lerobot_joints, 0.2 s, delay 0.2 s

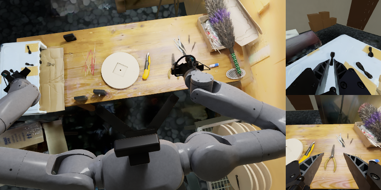R joints 23 0 -40 -141 114 16 -55, 389 -249 443, 69 -1 -72, -2 -100 -1, 53. L joints 138 29 -91 -96 -141 -22 33, 470 566 391, 60 55 -58, 68 -74 0, 10. Camera 97 -17 1287, 19 -3 -98, -15 -99 0
{"right_j1.pos": 22.7, "right_j2.pos": -0.2, "right_j3.pos": -40.4, "right_j4.pos": -140.6, "right_j5.pos": 113.8, "right_j6.pos": 16.3, "right_j7.pos": -54.7, "right_grip.pos": 64, "left_j1.pos": 137.5, "left_j2.pos": 28.7, "left_j3.pos": -90.7, "left_j4.pos": -95.9, "left_j5.pos": -141.2, "left_j6.pos": -22.3, "left_j7.pos": 33.3, "left_grip.pos": 12}

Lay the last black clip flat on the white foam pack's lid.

{"right_j1.pos": 17.4, "right_j2.pos": -24.8, "right_j3.pos": -38.6, "right_j4.pos": -140.4, "right_j5.pos": 125.7, "right_j6.pos": -7.1, "right_j7.pos": -68.8, "right_grip.pos": 64, "left_j1.pos": 139.1, "left_j2.pos": 28.7, "left_j3.pos": -91.7, "left_j4.pos": -95.4, "left_j5.pos": -141.2, "left_j6.pos": -23.1, "left_j7.pos": 32.9, "left_grip.pos": 33}
